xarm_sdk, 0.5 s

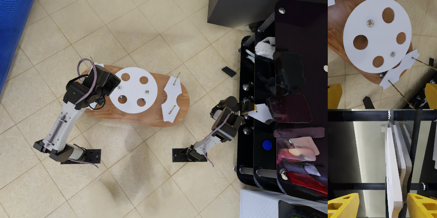R 249 -651 308, -14 -99 0, 0 0 -100, 50. L 293 127 480, 39 -26 -88, 64 -61 46, 84. Camera -14 -4 1370, 24 -12 -96, -1 -99 12
right.set_servo_cartesian([249.2, -651.2, 308.0, -90.0, -0.2, 172.1])
right.set_gripper_position(450)
left.set_servo_cartesian([293.2, 126.7, 480.4, 152.4, -3.9, 48.5])
left.set_gripper_position(764)

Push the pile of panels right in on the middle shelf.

right.set_servo_cartesian([243.6, -610.5, 308.3, -90.0, -1.0, 171.2])
right.set_gripper_position(510)
left.set_servo_cartesian([293.2, 126.7, 480.5, 152.3, -3.9, 48.5])
